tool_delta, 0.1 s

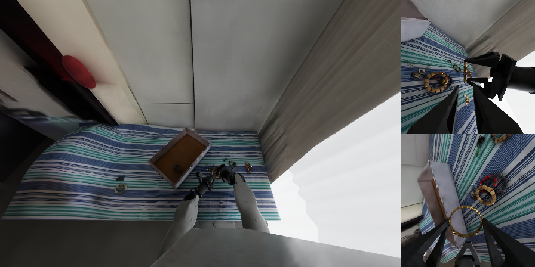R 145 881 300, -35 77 53, 46 63 -62, 65. L 94 876 252, 70 17 69, 55 -75 -36, 28. Base. Camera 1041, 0 81 59, 100 0 0

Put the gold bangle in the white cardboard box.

R500500500500500500494 L499492504501499500501 B500500500
